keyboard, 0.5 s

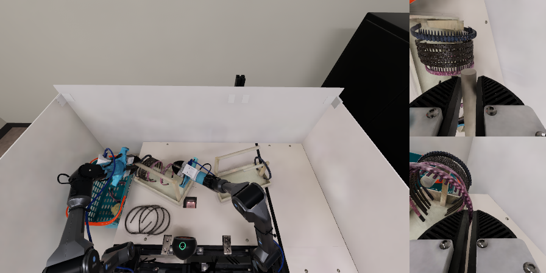R -152 794 451, -85 17 50, 43 -32 84, 4. L -310 680 397, 31 72 62, 32 -70 64, 17. Camera 923, 1 77 64, 100 -1 0

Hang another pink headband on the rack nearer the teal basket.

R> a3 f8 s1 q1 j1 x4 L> x17
